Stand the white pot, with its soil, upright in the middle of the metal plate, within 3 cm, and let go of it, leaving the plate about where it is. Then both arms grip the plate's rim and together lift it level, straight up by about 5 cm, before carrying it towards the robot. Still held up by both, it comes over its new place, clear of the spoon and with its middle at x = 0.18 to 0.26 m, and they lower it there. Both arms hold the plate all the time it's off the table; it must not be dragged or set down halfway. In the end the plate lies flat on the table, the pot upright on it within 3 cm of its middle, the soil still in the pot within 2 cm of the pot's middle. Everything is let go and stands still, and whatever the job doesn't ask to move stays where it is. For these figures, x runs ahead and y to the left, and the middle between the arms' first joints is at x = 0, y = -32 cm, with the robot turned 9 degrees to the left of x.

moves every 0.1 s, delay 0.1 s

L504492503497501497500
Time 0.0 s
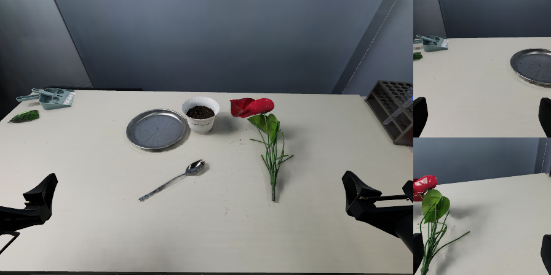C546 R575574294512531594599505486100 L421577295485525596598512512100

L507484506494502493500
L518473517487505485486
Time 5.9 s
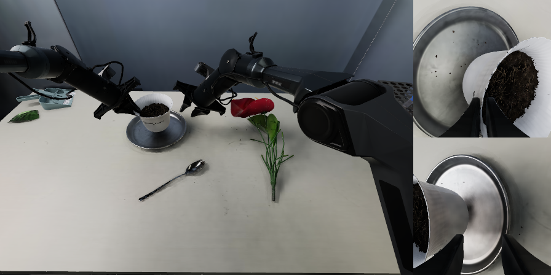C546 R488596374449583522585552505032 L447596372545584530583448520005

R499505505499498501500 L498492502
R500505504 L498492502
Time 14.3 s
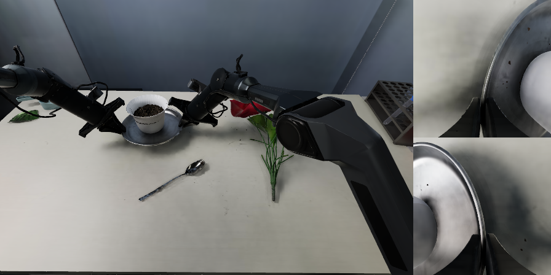C546 R482609373448584516586551507004 L434609363546586520583450525005

R467478464504490502496 L471482450506491500496
R463478460504490503496 L468482445507490500496
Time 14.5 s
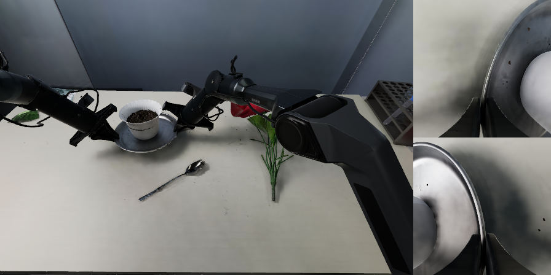C546 R478609366448585512585551511004 L430609354545587522582450529005

R461478459504489503496 L468483443507490501496
R461478459504489503496 L468483443507490501496
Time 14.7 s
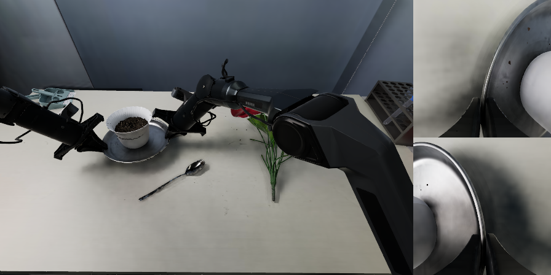C546 R472609359447584509584551517004 L425609343543587525579450535005

R462479459503489503496 L469484444506490501496
R462480458503489503496 L469485444506490501496
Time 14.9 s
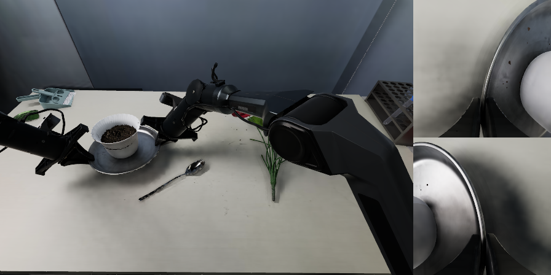C546 R464608349446584505582551525004 L419608329541587529576450541005

R462481458503489503496 L470486443506490501496
R463481459503490503496 L471486445506490501496
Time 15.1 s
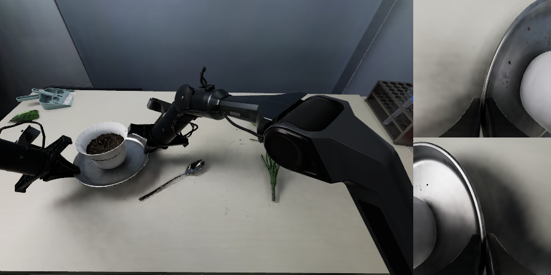C546 R460608343446584502581551529004 L416608321539587532574450545005

R464481461502490503496 L473487448506491501496
R473489470501493503496 L479494461505493500496
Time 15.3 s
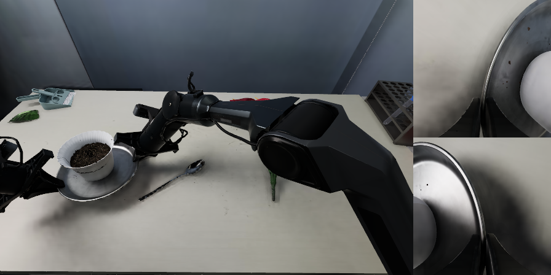C546 R454608336445584500578551535004 L411608311536586535572450549005

R480497479501494502496 L485502473505495500496
R488506491501497502496 L490511488505498501496
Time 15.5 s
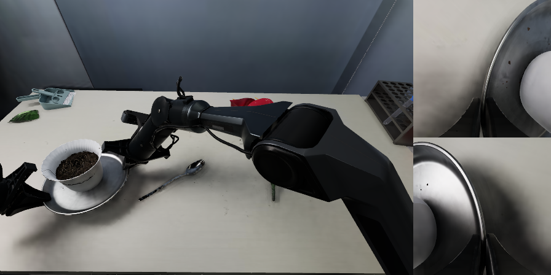C546 R449609329445584497576551539004 L408609302534586538569450552005

R494513498 L495517498504500501496
R497512502 L496516504504501501496
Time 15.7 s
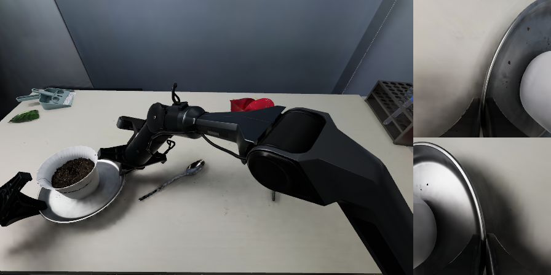C546 R448613328445584496576551540004 L407613301534586538568449553005

R498508503 L497512505504501501496
R498503504 L497507506505501501496
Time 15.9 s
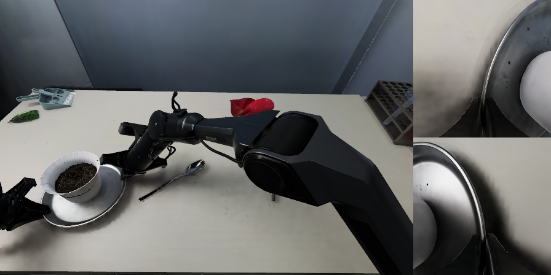C546 R448615328445584496576552540004 L407615300534586538568450553005

R498501504 L498505506504501500496
L499503504
